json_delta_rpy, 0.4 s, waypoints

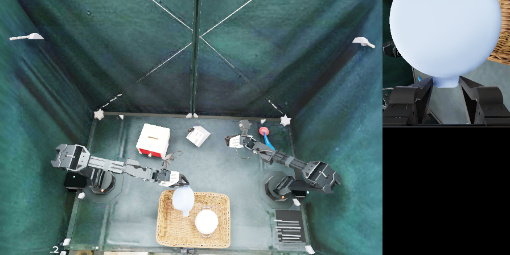R 248 -202 96, 52 53 -67, -33 85 41, 48. L -25 25 154, -2 -79 -62, 5 62 -79, 36. Camera -281 14 1317, 43 -1 -90, 4 -100 2

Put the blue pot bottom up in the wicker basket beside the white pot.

{"right": {"position": {"x": 39.8, "y": -128.4, "z": -30.4}, "rotation": {"roll": -26.7, "pitch": 9.3, "yaw": -3.4}, "grip": 0.88}, "left": {"position": {"x": -50.3, "y": 6.1, "z": -36.4}, "rotation": {"roll": 29.6, "pitch": 3.9, "yaw": 1.5}, "grip": 0.00}}
